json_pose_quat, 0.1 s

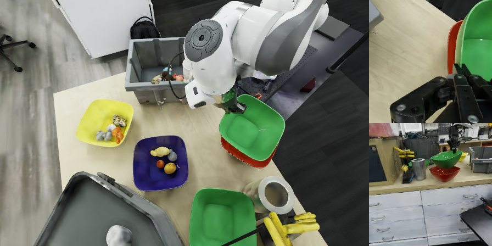R 502 109 192, -36 12 -93, -17 97 19, 3. Camera 818 226 703, -30 -32 -90, -73 69 0
{"arm": {"position": [0.502, 0.109, 0.192], "rotation": [0.175, 0.104, -0.976, -0.081], "gripper": 0.003}}

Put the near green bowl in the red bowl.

{"arm": {"position": [0.490, 0.128, 0.159], "rotation": [0.153, 0.121, -0.969, -0.150], "gripper": 0.000}}
